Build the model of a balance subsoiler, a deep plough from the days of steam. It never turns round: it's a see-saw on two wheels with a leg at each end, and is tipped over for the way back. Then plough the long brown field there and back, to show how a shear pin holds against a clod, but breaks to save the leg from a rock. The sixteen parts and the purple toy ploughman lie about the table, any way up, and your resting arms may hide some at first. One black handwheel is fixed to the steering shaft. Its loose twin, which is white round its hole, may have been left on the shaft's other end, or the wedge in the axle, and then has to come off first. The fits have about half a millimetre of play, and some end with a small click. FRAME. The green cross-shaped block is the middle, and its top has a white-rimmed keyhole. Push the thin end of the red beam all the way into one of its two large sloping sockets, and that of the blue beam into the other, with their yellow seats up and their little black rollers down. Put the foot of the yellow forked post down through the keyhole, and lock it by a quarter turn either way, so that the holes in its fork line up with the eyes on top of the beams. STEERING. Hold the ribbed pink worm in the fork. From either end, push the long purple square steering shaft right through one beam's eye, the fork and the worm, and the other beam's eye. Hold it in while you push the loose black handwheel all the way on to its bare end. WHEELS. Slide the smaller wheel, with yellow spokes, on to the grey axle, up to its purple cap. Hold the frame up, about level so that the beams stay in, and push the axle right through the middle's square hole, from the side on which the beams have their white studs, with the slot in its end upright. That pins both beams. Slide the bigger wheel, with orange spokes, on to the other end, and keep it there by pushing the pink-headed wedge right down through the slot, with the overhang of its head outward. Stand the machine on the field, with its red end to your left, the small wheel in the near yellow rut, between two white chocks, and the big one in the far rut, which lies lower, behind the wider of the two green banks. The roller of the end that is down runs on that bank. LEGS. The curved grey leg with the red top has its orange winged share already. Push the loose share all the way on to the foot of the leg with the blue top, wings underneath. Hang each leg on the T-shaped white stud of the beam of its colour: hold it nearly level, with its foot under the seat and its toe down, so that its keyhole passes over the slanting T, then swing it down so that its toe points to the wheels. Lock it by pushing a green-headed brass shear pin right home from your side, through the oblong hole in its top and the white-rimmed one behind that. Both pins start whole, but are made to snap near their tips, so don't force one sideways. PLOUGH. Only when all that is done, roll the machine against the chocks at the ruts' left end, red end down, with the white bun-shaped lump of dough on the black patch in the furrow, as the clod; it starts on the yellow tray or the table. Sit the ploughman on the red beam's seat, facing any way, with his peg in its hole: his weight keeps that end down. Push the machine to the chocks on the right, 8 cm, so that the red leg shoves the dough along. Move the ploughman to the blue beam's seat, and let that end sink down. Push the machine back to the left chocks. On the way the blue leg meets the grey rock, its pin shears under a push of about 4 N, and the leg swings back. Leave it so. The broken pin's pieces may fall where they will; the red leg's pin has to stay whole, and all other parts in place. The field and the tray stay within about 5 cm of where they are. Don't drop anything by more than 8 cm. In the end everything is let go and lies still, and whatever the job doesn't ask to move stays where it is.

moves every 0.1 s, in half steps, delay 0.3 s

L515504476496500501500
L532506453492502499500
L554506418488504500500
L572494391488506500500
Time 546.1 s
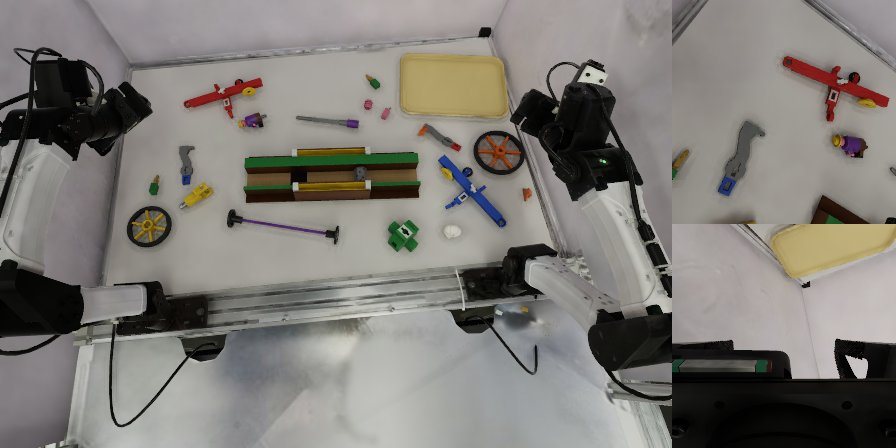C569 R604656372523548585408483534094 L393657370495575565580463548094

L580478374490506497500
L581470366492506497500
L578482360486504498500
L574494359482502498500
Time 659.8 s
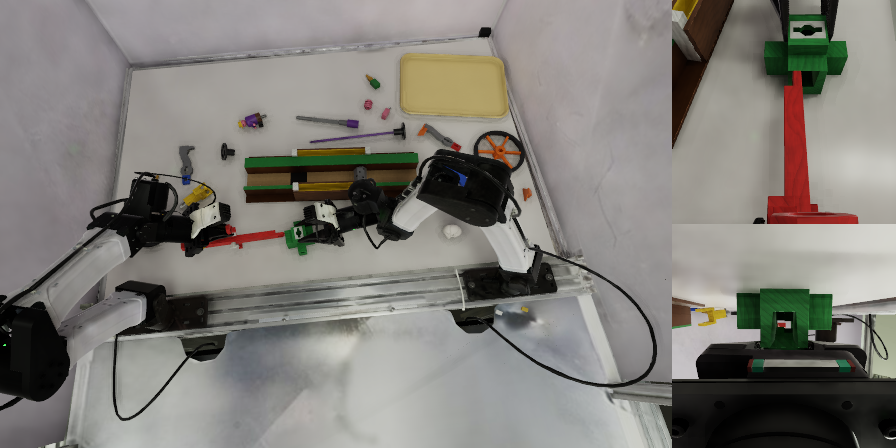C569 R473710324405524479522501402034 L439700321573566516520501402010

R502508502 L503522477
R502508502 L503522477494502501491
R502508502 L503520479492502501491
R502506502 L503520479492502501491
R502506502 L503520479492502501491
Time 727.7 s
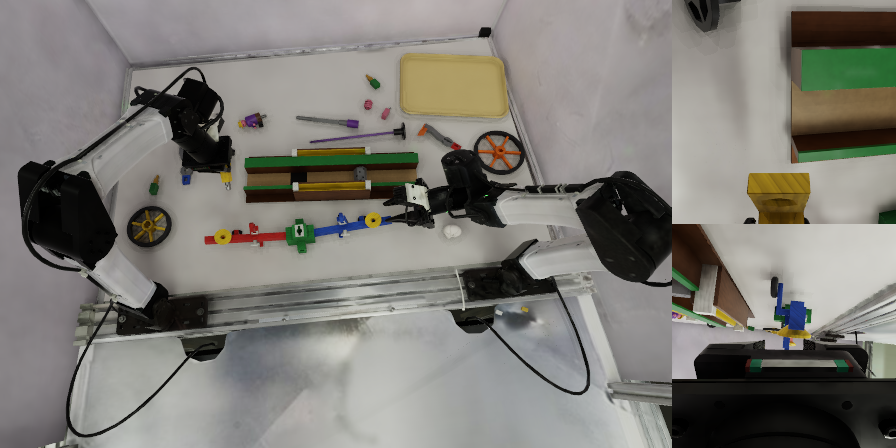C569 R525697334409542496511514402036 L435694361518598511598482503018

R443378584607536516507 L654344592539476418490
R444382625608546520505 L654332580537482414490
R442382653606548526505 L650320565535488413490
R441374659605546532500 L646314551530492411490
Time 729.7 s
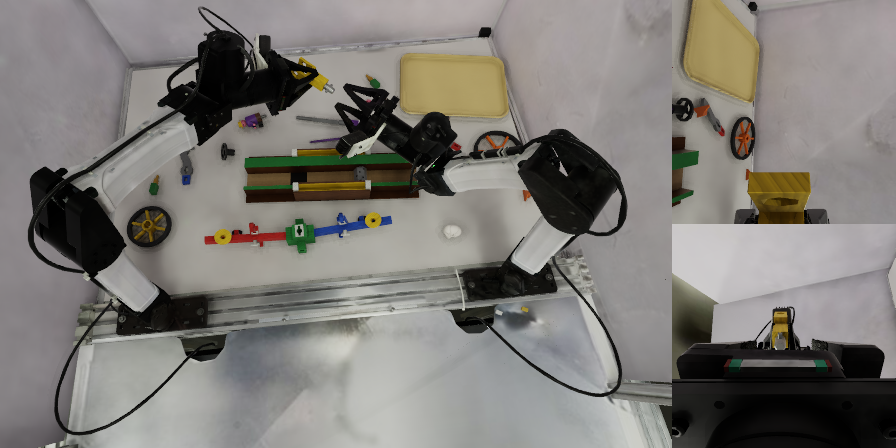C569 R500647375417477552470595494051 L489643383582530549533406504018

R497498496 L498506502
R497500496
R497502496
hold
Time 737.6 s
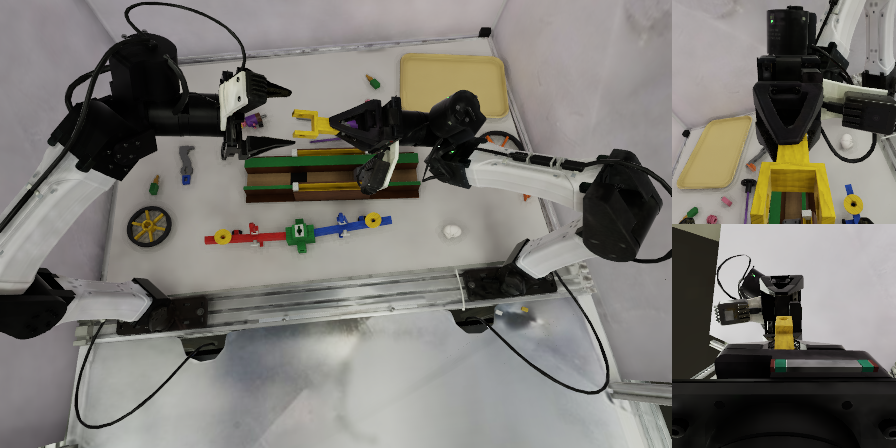C569 R494619337405471484468591527017 L483615336594530516506532405071

R502496502 L498504502
R502496502 L498504502
R502496502 L498504502
R502496502 L498504502
R502496502 L498504502
R502496502 L498504502
R502496502 L498504500
R502496502
R502496500
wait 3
L508522499492502501500
L518542496484506502500
L522532497488504502500
L526516501492502499500
L532502500
L533496504
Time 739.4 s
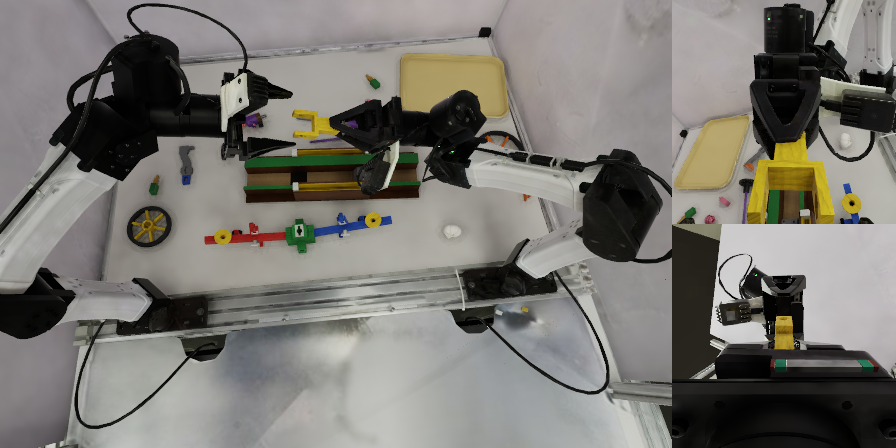C569 R494618337406471484468591528017 L483617336594531515505530405071

L535496507501500494500
L534496510503498494500
L525492509503498494500
L523490507503498494500
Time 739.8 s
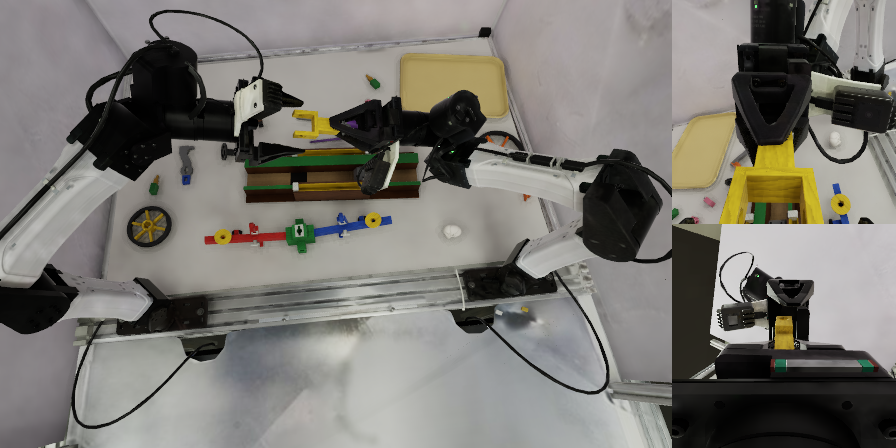C569 R494618337406471484468591528017 L487620335594533512503527404071

L523490507503496494500
L521492507
L519496506501498496500
L513500506
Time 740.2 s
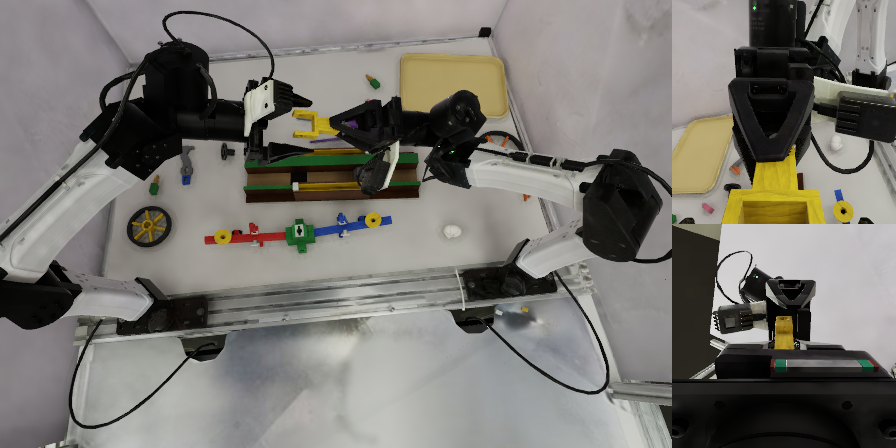C569 R494618337406471484468591528017 L490621336594532512503528404071

L511496507504498497500
L511490507508500497500
L511490505506500497460
L509490505506500497460
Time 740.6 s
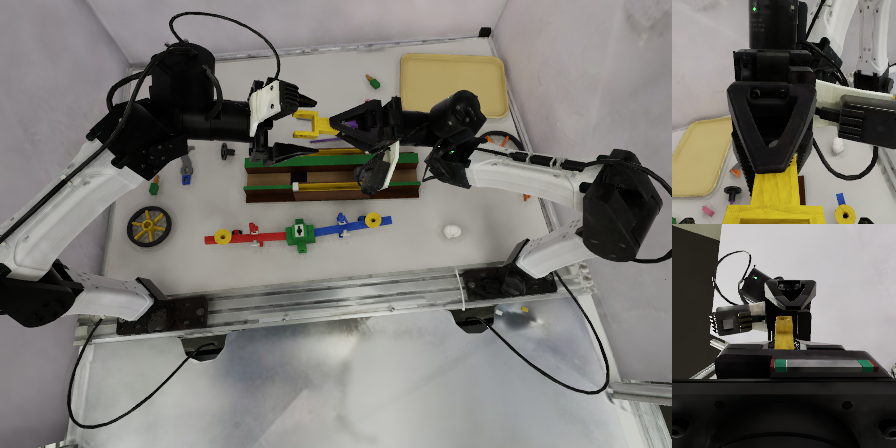C569 R494618337406471484468591528017 L492621336594532512503528404071

L508486503505500495460
L506486499505500495463
L506486499505500495464
L506486499505500495464
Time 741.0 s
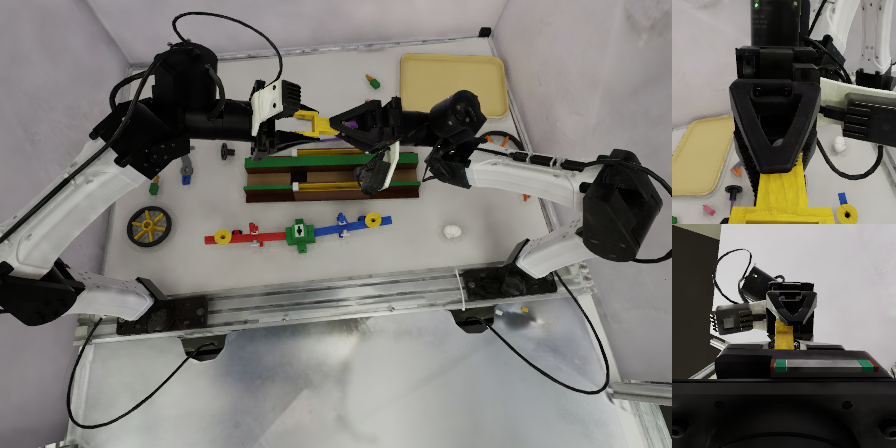C569 R494618337406471484468591528017 L492622336594533512503528404037

L506486499505500495490
L506486499505500495490
L506486499505500495490
L506486499505500495490
L504488501505500495490
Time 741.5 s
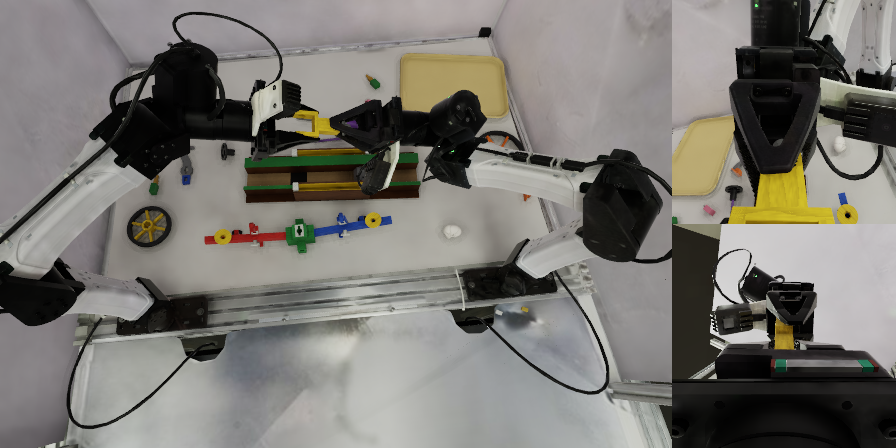C569 R494618337406471484468590528017 L492621336594533513503528404037

L504488501
R496502503 L502490502
R496504503 L502492500
R496504503 L502492502
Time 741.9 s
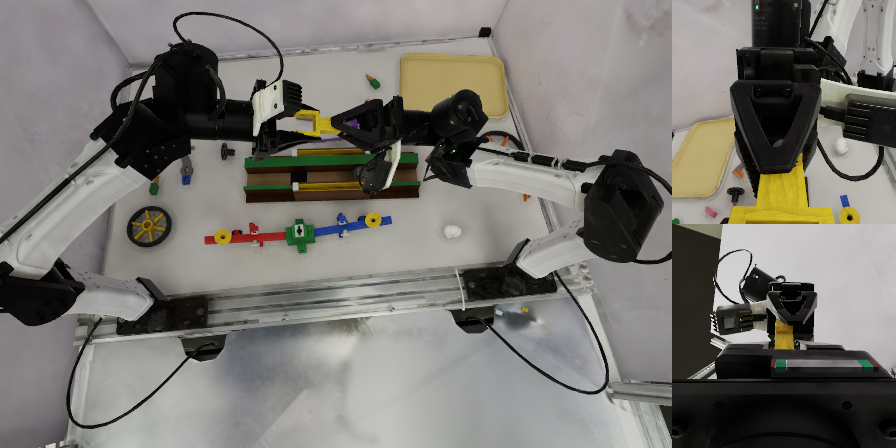C569 R495618337406471484467590528017 L493621336594532513504529404037

R504500503498502498523 L496510501496498503490
R511498505498500498523 L490526501491498505490
R504500501500500498521 L496514501496498503490
R497506496 L498510500496500503490
R514520502497498496500 L496514499495500505490
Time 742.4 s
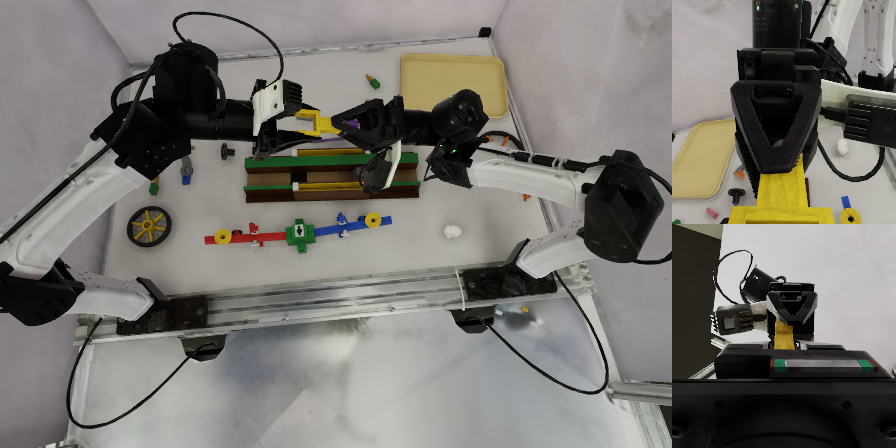C569 R495617337406470484467590529038 L493620336594530514504531405037

R536532511493498493500 L494518499493500507490
R559542520476502487500 L492524501491498509490
R574546524459504481500 L490524501491498509490
R563550518436502472500 L490522499491500507490
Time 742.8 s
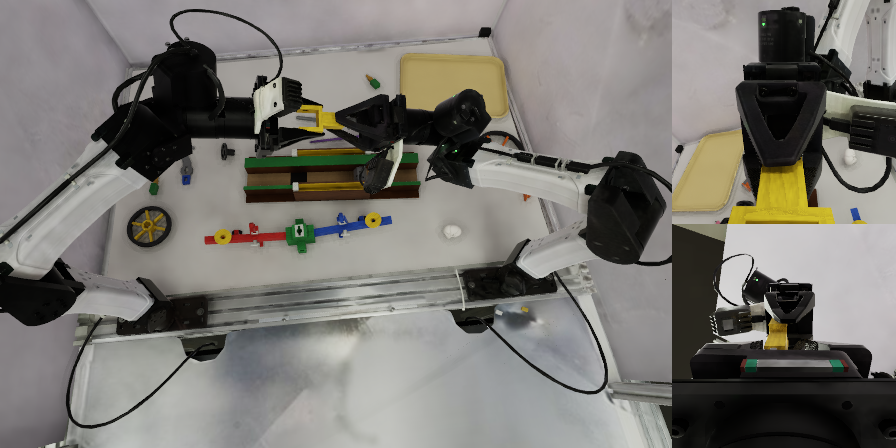C569 R496617337406470485467590528039 L494618336595527514504533406037

R546556512417502467500 L490522499491500507490
R530560512404502462500 L492522499491500507490
R523566519396506459500 L492522499491500507490
R520580528389512458500 L494520497491500507490
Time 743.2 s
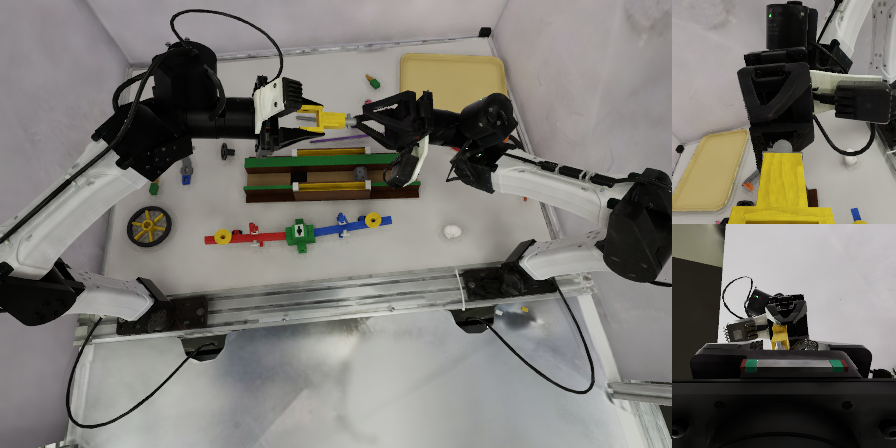C569 R508618341404473496472595512039 L494618337595527514504533406037

R520592530387516455500 L496516499493500505490
R524594529387522457500 L496510499
R528590527389526456500 L498504500
R527598519389528456500
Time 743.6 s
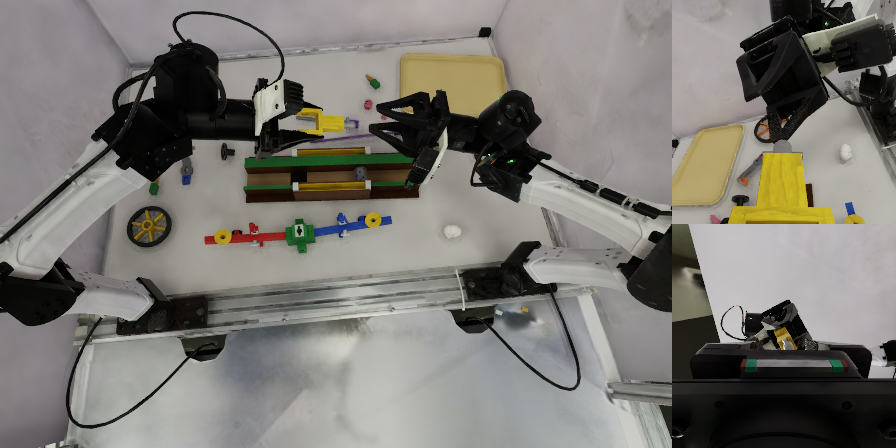C569 R512622342401485507484596476039 L494620336594530513504531405037

R524606515389530454500
R528610512391534454500
R534610510393538454500
R539608505397542455500
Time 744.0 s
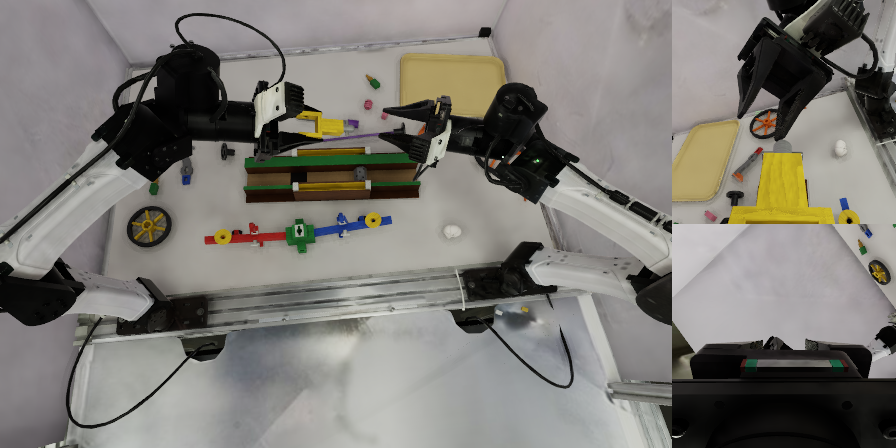C569 R516630346403509523492577436039 L494621336594531513503529404037

R540608501399544455500
R544608496403550454500
R545606492407552454500
R549606489413556453500
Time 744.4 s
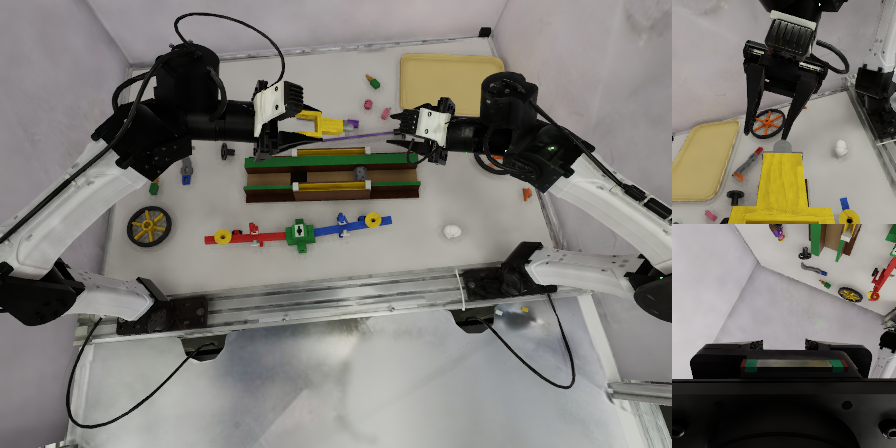C569 R522642350413538532486543411039 L493621336594531513503529404037

R551604487417560451500
R551602487425562450500
R551596487429562449500
R548580483442554457500
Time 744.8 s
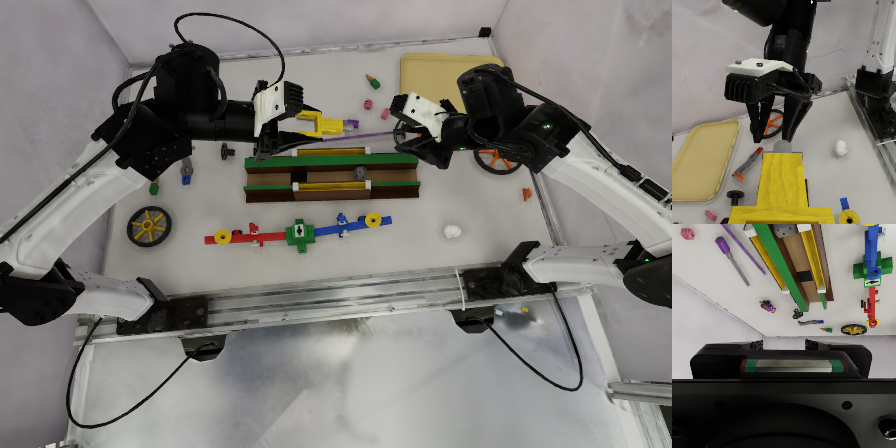C569 R529654352434567533465512407039 L493621336594531513503529404037

R544564480453546462500
R529542476469526476500 L504514503497498506490
R515524476480508487500 L507530505492494513490
R503516477487498494500 L511574509482488529490
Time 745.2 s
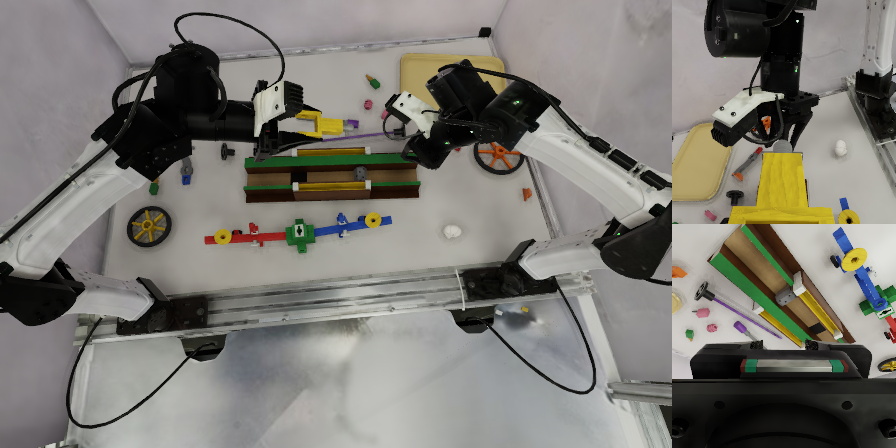C569 R536666353460588527440497420039 L493621336594531513503529404037

R497512478490496497500 L511612509474484544490
R493510481490494499500 L504646503468480559490
R493510481490494499500 L497664492465478569490
R493510481490494499500 L479672481466478579490
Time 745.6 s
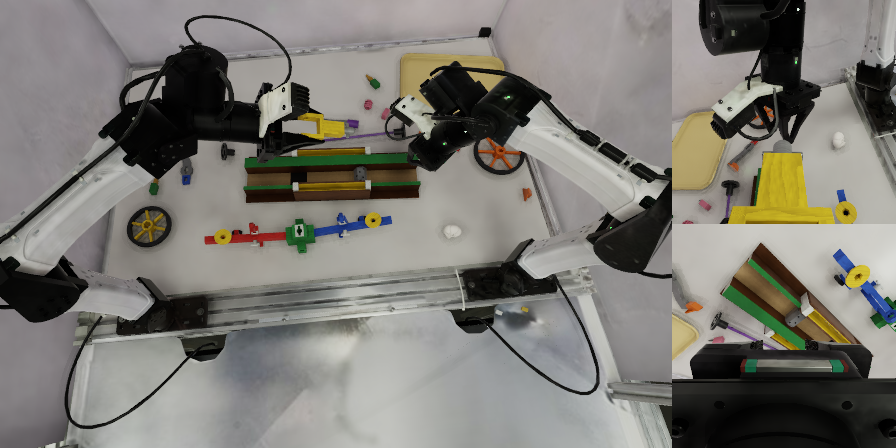C569 R539668352469592524432497426039 L494626338592537513504525403037

R494510483490494499500 L462672473469480585490
R494508487492496499500 L440666462474482592490
R495506491494496501500 L421662454477484598490
R495502495 L400656443482490605490
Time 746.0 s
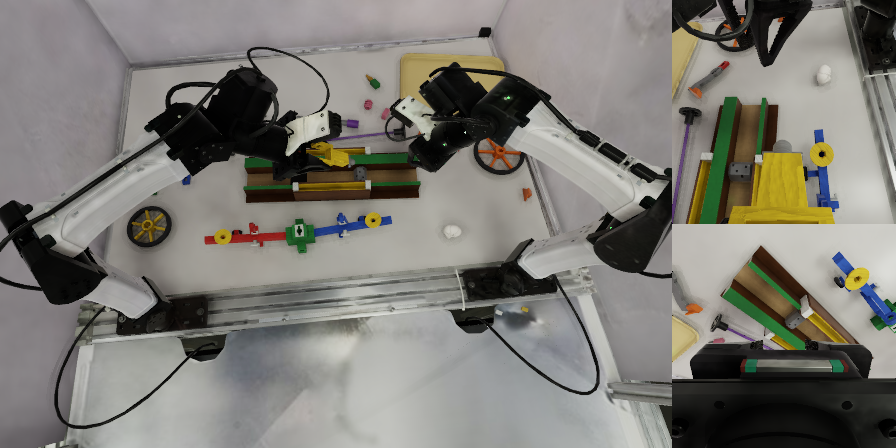C569 R540669351470592524433497426039 L495650337575566511507509401037

R496498499 L381648437482494609490
L388620446488500594490
L402594459494502579490
L428564473499504553490
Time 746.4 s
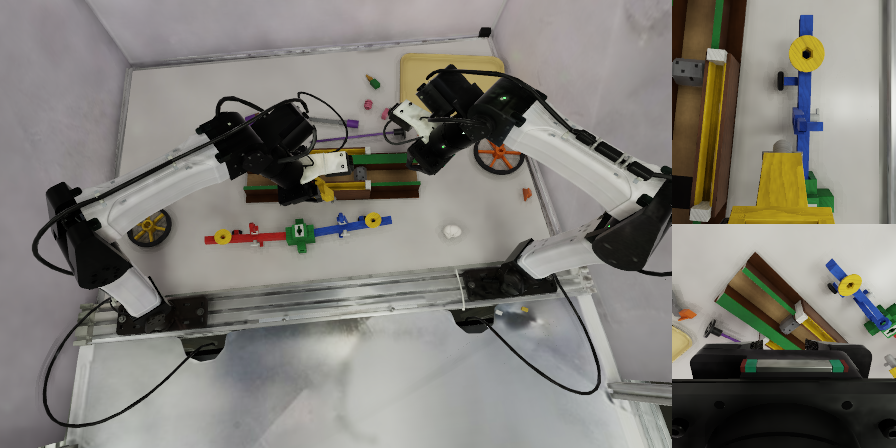C569 R539670350470593520434494425039 L487675331540592504511499401037

L445552479501504536490
L459536481499504526490
L470522484501504520490
L480512489502504514490
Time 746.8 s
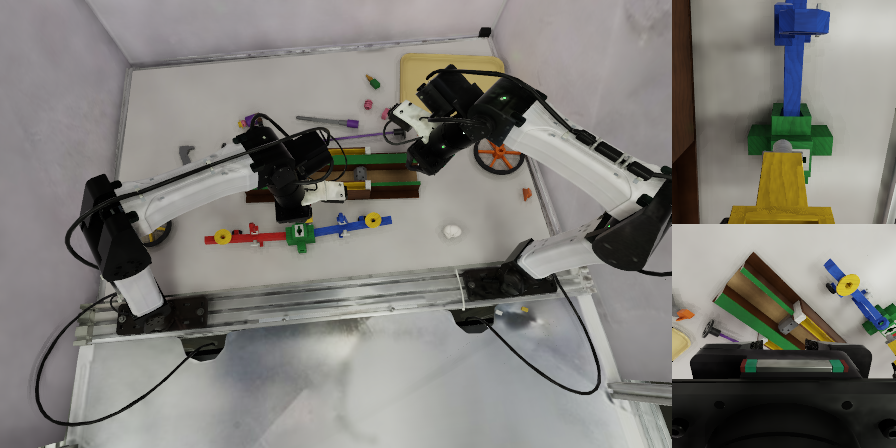C569 R539670349469593520434494425039 L477690327508600500512499401037

L482510486500504512490
L482510486500504512490
L482508486500504512490
L482508486500504512490
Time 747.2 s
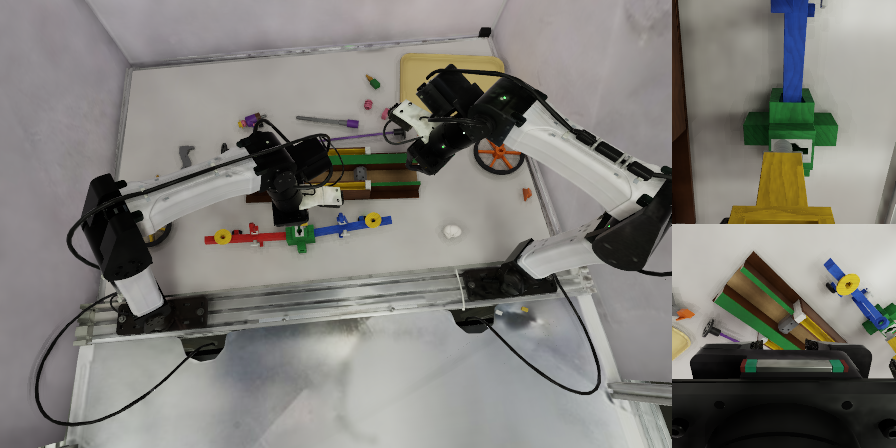C569 R539670349469593520434494425039 L475692327506600500512500401037

L484506488499502510490
L485504492497500508490
L489502495
L494500499
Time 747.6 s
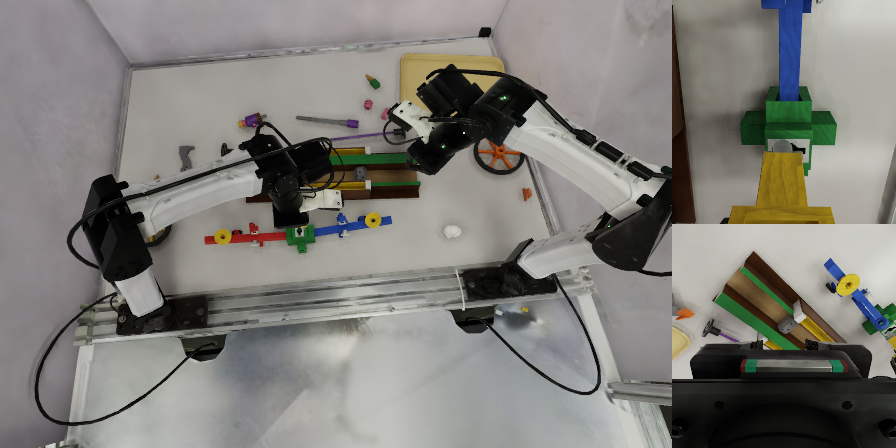C569 R539670349469593520434494425039 L475692326504600501510501401037

hold
hold
L503496504
L504496503
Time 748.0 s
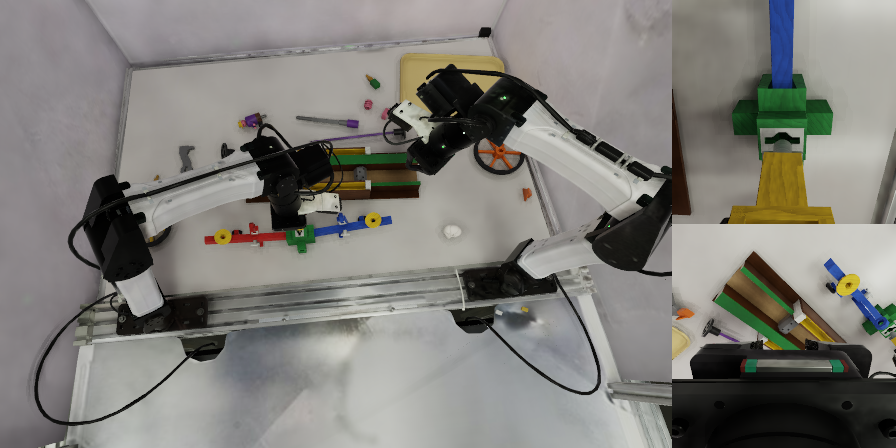C569 R539670349469593520434494425039 L473693325500600500510500400037

L504496503
L504496503
L504496503
L504496503
L504496503
L504496503
L502498502
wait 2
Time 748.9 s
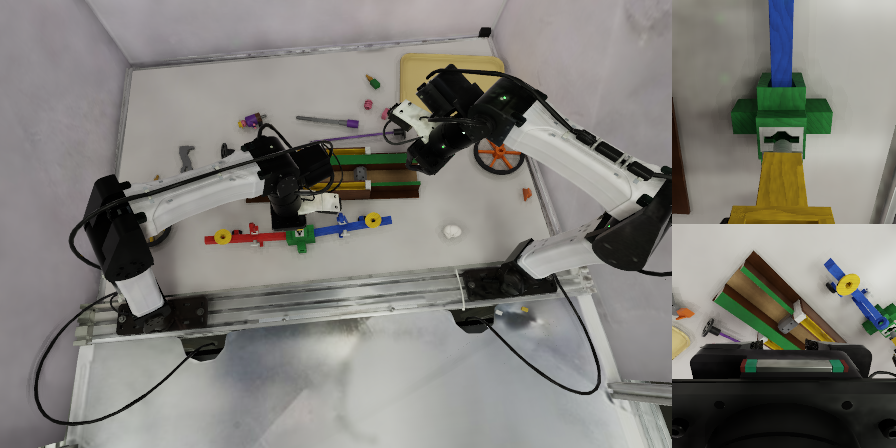C569 R539670350469593520434494425039 L473693325500600500510500401037

hold
L492500497499500504490
L485498494497500510490
L485498494497500510490
L489504495497500508490
L494510499499500504490
L498514500500500502490
